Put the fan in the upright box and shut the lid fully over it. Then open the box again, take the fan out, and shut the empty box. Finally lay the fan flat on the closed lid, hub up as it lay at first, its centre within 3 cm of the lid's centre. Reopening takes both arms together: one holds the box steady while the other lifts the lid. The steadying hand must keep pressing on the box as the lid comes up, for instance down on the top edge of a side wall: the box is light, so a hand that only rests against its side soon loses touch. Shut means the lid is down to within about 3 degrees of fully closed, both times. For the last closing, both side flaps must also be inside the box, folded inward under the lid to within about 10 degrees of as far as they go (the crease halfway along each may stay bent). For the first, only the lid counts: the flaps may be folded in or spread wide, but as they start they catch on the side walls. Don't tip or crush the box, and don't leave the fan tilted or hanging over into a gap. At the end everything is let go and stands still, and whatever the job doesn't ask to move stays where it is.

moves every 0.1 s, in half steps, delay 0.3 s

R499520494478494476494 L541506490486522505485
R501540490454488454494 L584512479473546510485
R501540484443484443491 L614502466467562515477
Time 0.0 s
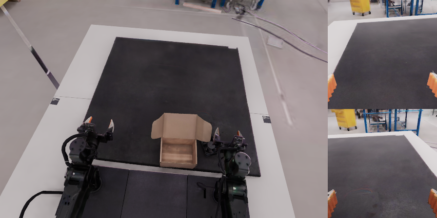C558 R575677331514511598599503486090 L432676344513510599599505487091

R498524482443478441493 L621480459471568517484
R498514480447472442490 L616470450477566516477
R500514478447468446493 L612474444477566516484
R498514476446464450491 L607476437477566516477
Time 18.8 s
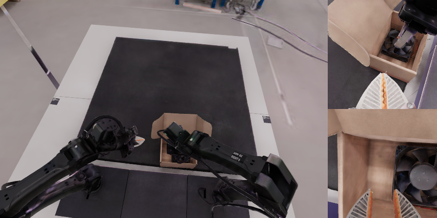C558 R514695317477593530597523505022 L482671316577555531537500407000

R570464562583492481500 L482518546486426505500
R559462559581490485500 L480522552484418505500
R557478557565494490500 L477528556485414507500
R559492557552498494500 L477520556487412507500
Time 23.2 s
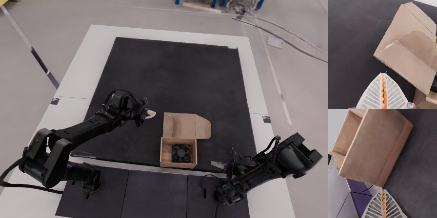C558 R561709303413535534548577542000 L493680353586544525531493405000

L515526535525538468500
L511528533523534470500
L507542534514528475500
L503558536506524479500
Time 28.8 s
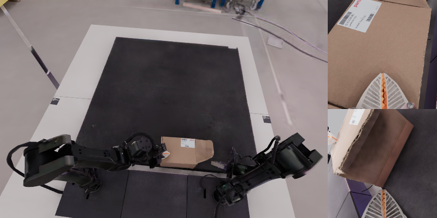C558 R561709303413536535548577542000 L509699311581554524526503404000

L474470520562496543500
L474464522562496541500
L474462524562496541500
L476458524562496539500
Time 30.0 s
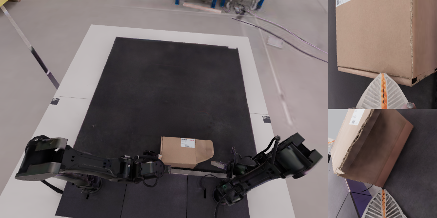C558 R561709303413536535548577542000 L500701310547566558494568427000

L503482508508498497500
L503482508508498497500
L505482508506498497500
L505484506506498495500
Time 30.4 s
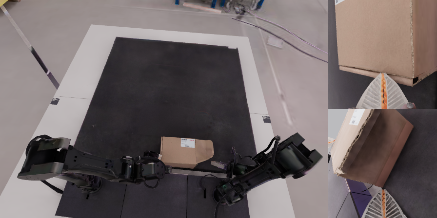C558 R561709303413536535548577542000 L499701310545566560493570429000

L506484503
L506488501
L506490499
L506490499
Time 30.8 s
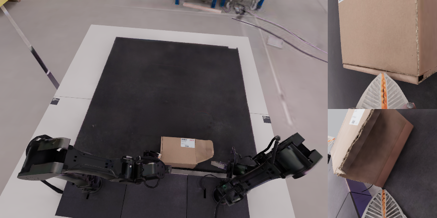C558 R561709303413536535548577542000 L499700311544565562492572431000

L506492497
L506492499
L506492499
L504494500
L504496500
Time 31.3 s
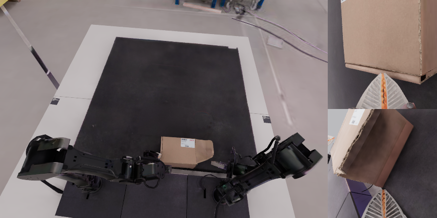C558 R561709303413536535548577542000 L499700311544564563493572431000

hold
hold
hold
L504500498
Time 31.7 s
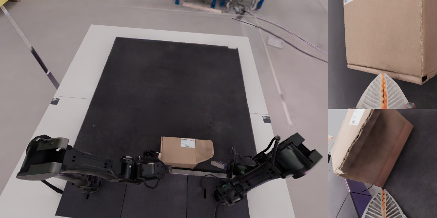C558 R561709303413536535548577542000 L499699311545564563494572431000

L503500494498502500500
L503500494
L502502496
L500504496
L498506496
L498506496
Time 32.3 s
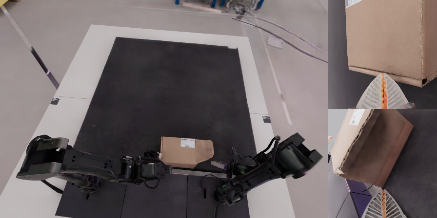C558 R561709303413536535548577542000 L500698311546563563494572431000

L498506498
L498506498
L498506498
L498506498
L498506498
L498506498
L498506498
L498504498
L494504505500498502500
L491504513500496502500
L491504513
L493504509
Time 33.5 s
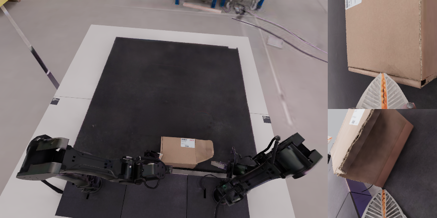C558 R561709303413536535548577542000 L500698310546563562494572431000

L493504509
L493504507
L493504507
L494504503
L496504502
L496504500
L496504500
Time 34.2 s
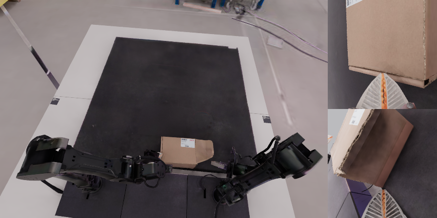C558 R561709303413536535548577542000 L500698311545564562495572431000

L496504500
L496504500
L496504500
L496504500
L496504500
L496504500
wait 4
L502498498
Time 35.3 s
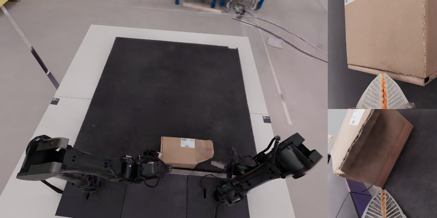C558 R561709303413536535548577542000 L499699311545564563494572431000

L503498494
L503498494
L504498496
hold
hold
L502498498
L502498498
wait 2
R483506517496508504500 L498510498500500504500
R465510535493516511500 L496522500499500510500
R442510527491506513500 L496522498499500510500
R433508516491496511500 L498518498499500506500
R461508511497498506500 L494516499499502508500
R487506513 L490522497497502510500
R505506516502506498500 L490522497497502510500
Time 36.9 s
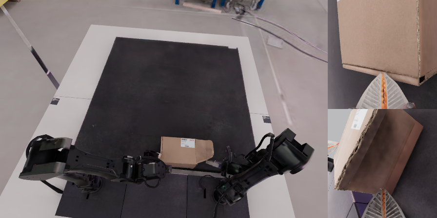C558 R553709304411532533544581538000 L499701311543565562492572431000

R507504511 L490522497497502510500
R505504510 L490522497497502510500
R505504510 L490522497497502510500
R505502508 L492522497497502510500
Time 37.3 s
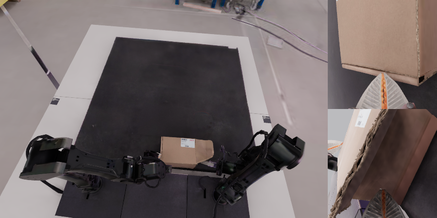C558 R549709304410530531541584537000 L499701311543565562492572431000

R502502504 L492520495497502510500
L492520495497502510500
L491520493497504508500
L492520495497502508500
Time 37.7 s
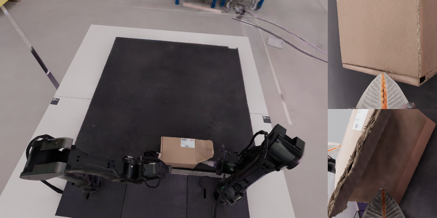C558 R549710305410531532542583536000 L499701311542565563492572431000

L492520495497502508500
L490520495497502508500
L490520495495502508500
L490520495495502508500
R498486500 L490520495495502508500
R496474502500502502500 L493520493495504508500
R494462501 L493518493497504508500
R488454495493502509500 L493518493497504508500
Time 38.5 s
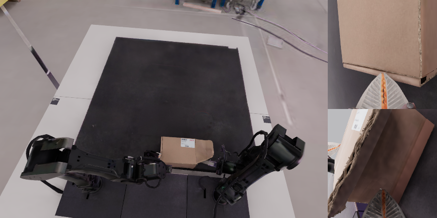C558 R549710305411531533542583537000 L499701312542565564492573432000

R483448491491500511500 L493518493495504508500
R481444490489500513500 L492518495495502508500
R481444492491502513500 L493518493495504508500
R481442494491502511500 L493518493495504508500
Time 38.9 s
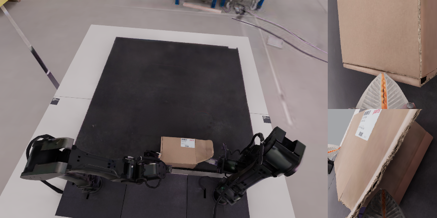C558 R550706307412534535546578541000 L499701312542565564492573432000

R480444496495502510500 L493518493495504508500
R480444500499502508500 L493518493495504508500
R480450502503502506500 L493518493495504508500
R480454504506502503500 L493518491495504508500
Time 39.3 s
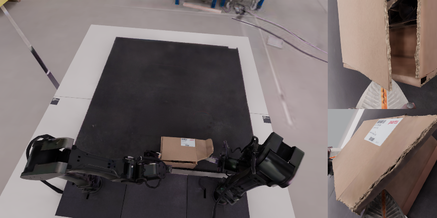C558 R549700307413534535548577543000 L499701312542565564492573432000

R482458506510502499500 L493518491495504508500
R483464508512504499500 L493518493495504508500
R483470508514504497500 L493518493495504508500
R483476508514504497500 L493518493495504508500
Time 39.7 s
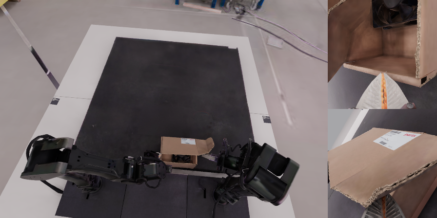C558 R547694308414535537550571550000 L499701312542565564492573432000

R487482511516504495500 L493518493495504508500
R491484517519506492500 L493518493495504508500
R494486523521506490500 L493518493495504508500
R494486525523506490500 L493518493495504508500
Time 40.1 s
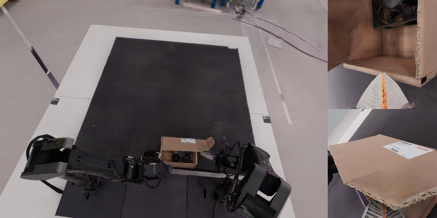C558 R544689309416536540554562557000 L499701312542565564492573432000

R499486530525506488500 L493518493495504508500
R501486536527508486500 L493518491495504508500
R502484542528508479500 L493518491495504508500
R504486544530510473500 L493518493495504508500
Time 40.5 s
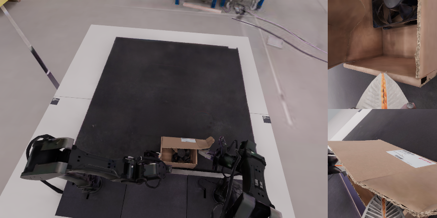C558 R542687310419537545559550563000 L499701312542565564492573432000

R505480558539512467500 L493518493495504508500
R506474568545514464500 L493518493495504508500
R503464584547514466500 L493518493495504508500
R504452598548516470500 L493518493495504508500
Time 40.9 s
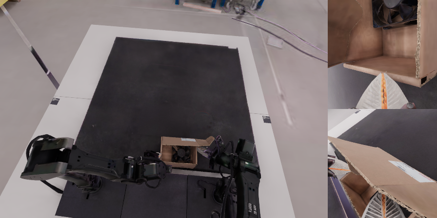C558 R540684312422537551562534570000 L499701312542565564492573432000

R509460604536518475500 L493518493495504508500
R513470605526520480500 L493518491495504508500
R517478605523520482500 L493518493495504508500
R517474605527518484500 L493518493495504508500
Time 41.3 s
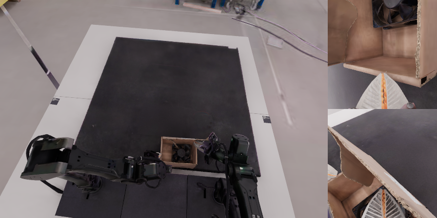C558 R536682319426540555564514576000 L499701312542565564492573432000

R517478601529516485500 L493518493495504508500
R516484595529514487500 L493518491495504508500
R515494585527512488500 L493518493495504508500
R515502575525512486500 L493518493495504508500
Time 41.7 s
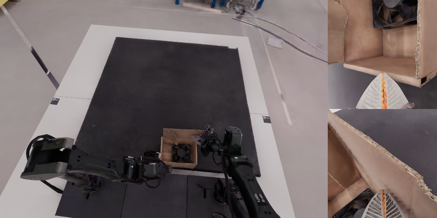C558 R536687328431546556567511573000 L499701312542565564492573432000

R514508565521510484500 L493518493495504508500
R515514557519508482500 L493518491495504508500
R505524538513498485500 L493518493495504508500
R496532520509490485500 L493518493495504508500
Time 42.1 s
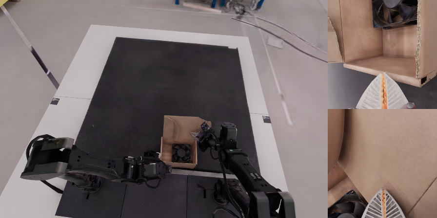C558 R537693334434550556569510572000 L499701312542565564492573432000

R508492497515484489500 L493518493495504508500
R526460474519482492500 L493518491495504506500
R547442460525482492500 L493518493495504506500
R560432457535480491500 L493518493495504506500
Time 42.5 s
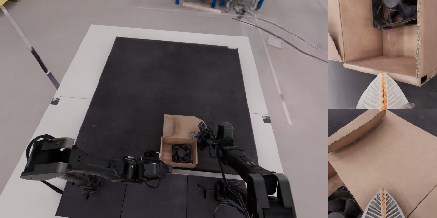C558 R536699336435553554568509573000 L499701312542564564492573432000

R568458456531484491500 L493518493495504506500
R576484453525488492500 L493518491495504506500
R571514460514494499500 L493518491495504506500
R562526471510496503500 L493518493495504506500
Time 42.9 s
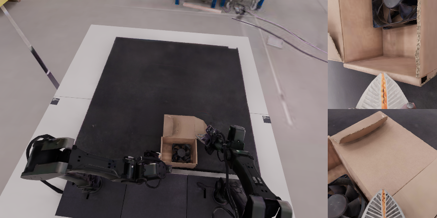C558 R545692330435550558565498576000 L499701312542564564492573432000

R537544483508494505500 L493518493495504506500
R519554492510492505500 L493518493495504506500
R506556497514490505500 L493518491495504506500
R502560500514492505500 L493518493495504506500
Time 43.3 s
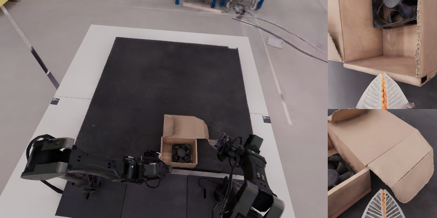C558 R558696324437548561569497573000 L499701312542564564492573432000

R504558504514496503500 L493518493495504506500
R509554509514498501500 L493518493495504506500
R511534511516500497500 L493518491495504506500
R513516515517500492500 L493518491495504506500
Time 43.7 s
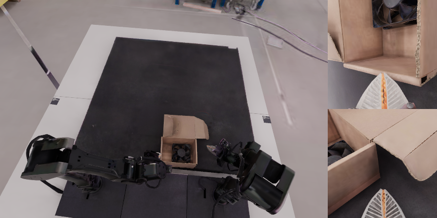C558 R557706321431544557566507575000 L499701312542564564492573432000

R513500513517500492500 L493518493495504506500
R511500511514502495500 L491518493495504506500
R509500507510502497500 L493518493495504506500
R506500505508502497500 L493518491495504506500
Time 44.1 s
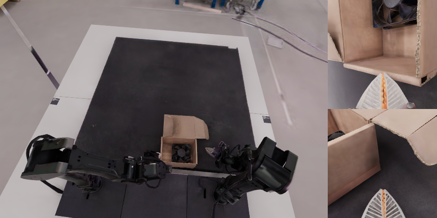C558 R558712321430543557565506576000 L499701312542564564492573432000

R504500504 L493518491495504506500
L493518493495504506500
L493518493495504506500
L493518493495504506500
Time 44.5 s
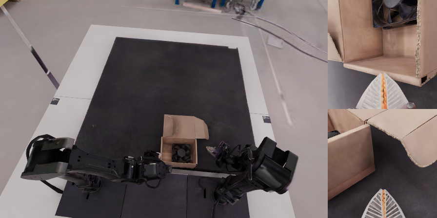C558 R559712322431542559566502575000 L499701312542564564492573432000

L493518491495504506500
L493518493495504506500
L493518493495504506500
R497504510496502504500 L493518493495504506500
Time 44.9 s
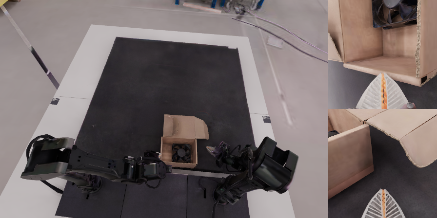C558 R559712323431541560566501575000 L499701312542564564492573432000

R496508520495504508500 L493518491495504506500
R493510531495502510500 L493518491495504506500
R493510535497502508500 L493518493495504506500
R493506541 L493518493495504506500
R496504543502502504500 L491518493495504506500
R496502543 L493518493495504506500
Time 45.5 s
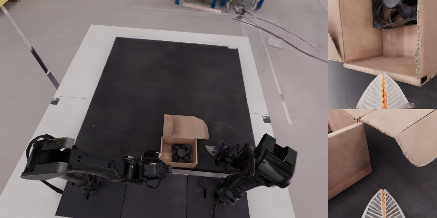C558 R558713325430540560566505575000 L499701312542564564492573432000

R495502541 L493518493495504506500
R491496541 L493518491495504506500
R487496541506500497500 L493518491495504506500
R489484537 L493518491495504506500
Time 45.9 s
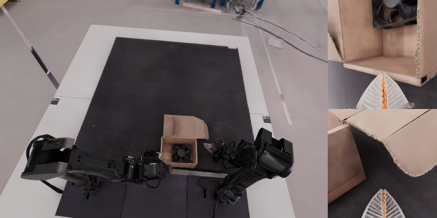C558 R556715329429539559566507575000 L499701312542564564492573432000

R495472533502500496500 L493518493495504506500
R502462526 L493518493495504506500
R508454523499502494500 L491518493495504506500
R510452523494502495500 L493518493495504508500
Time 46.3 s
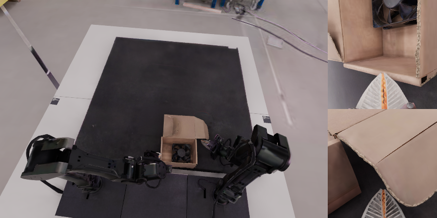C558 R553714333427536558564507577000 L499701312542564564492573432000

R510452523490502497500 L493518493495504508500
R508450521488504495500 L493518491495504506500
R506452518486506495500 L493518491495504506500
R498450520483510493500 L493518493495504506500
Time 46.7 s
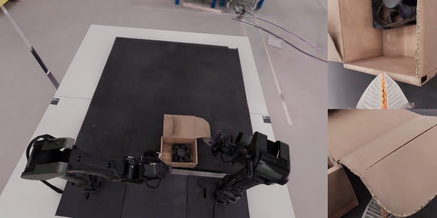C558 R554707335427535559564503577000 L499701312542564564492573432000

R492448525481512492500 L491518493495504508500
R484450527483516489500 L491518493495504506500
R481450534485522489500 L493518493495504506500
R470462529487526487500 L493518493495504506500
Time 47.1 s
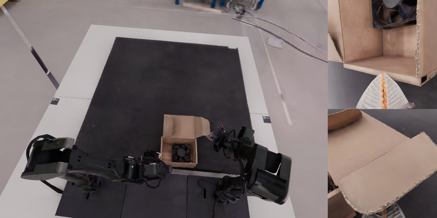C558 R554698338428538559564503576000 L499701312542564564492573432000

R462470527491528487500 L493518491495504508500
R460480526495530486500 L493518491495504506500
R462490521497532488500 L493518493495504506500
R470498521501530488500 L491518493495504506500
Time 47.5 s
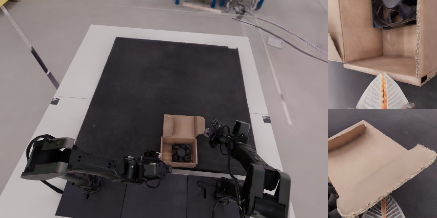C558 R547692339431544558566505575000 L499701312542564564492573432000

R474498522505528490500 L491518493495504506500
R488506523507528489500 L493518491495504508500
R496512524507530489500 L493518491495504506500
R500516520505526492500 L491516493497504506500
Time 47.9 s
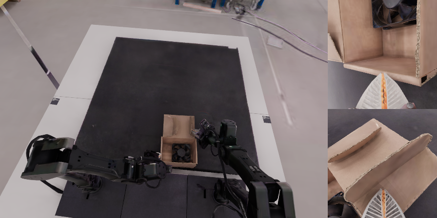C558 R537694337436551557569505572000 L499701312542564564492573432000

R495522516503520492500 L490514497497502506500
R499514516503516494500 L500484498499500494500
R505512512501514494500 L508454499500500482500
R503496492509500489500 L498442502496490472500
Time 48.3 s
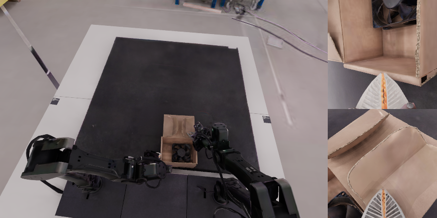C558 R533698336442555560573504568000 L499701312542564564492573432000

R497484470515486483500 L486432505489480463500
R524504458502476472500 L495438508480460460514
R553524459489470463500 L505450508472448460506
R568528456479466466500 L519456508467438463500
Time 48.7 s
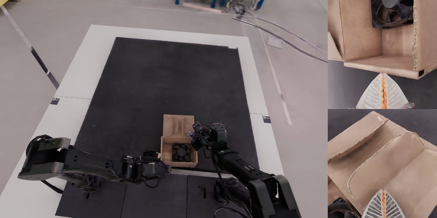C558 R532698337442553562573500568000 L498699311543565563494571430000

R568516448475462470500 L529452512465432461500
R552500429477458484500 L527456510463430461506
R541486416478456496500 L521460508461428463506
R525456418487458513500 L517462511461426465505
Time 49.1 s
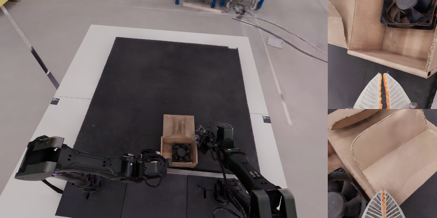C558 R540699332443563553564494576000 L498696311537569562518560422003

R515430422494462523500 L517464513461426465500
R506402429505470534500 L519464512461426465500
R498386436511476539500 L519464510461428467500
R514382459517492537500 L521464510461428467506
